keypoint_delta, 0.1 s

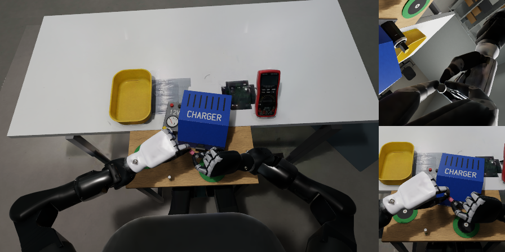R -19 676 199, -90 14 42, -41 -61 -68, 8, tips -6 94 166, -6 130 175, -16 96 119, -34 97 119, -51 98 109. L -33 663 218, 76 56 33, 52 -83 22, 11, tips -13 99 168, -14 139 175, 1 103 121, 22 107 121, 38 109 117. Camera 853, -4 91 40, 100 5 0

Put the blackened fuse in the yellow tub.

R500500500515523525485477475t500490503i500512503 L500500500494509498506491502
